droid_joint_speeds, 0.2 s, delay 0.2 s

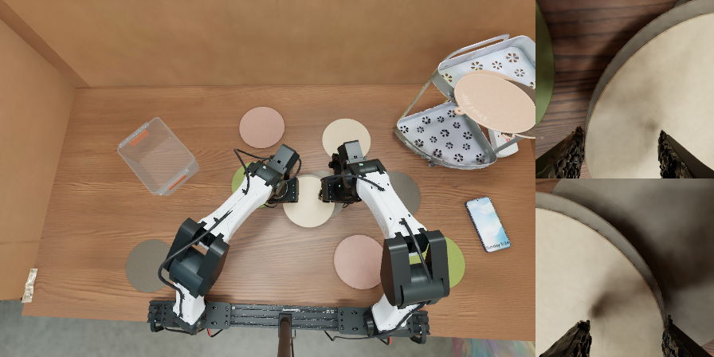R joints 11 113 76 -53 -17 11, 348 -136 47, -2 29 -96, 1 -96 -29, 43. L joints -32 121 88 -48 14 -34, 345 -11 49, -1 -29 -96, 0 -96 29, 45. Camera 152 -10 945, 27 7 -96, 3 -100 -6

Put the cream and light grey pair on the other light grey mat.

[-0.18, 0.14, 0.14, -0.07, 0.00, -0.13, 0.55, -0.05, 0.27, 0.37, -0.15, -0.10, -0.03, 0.52]
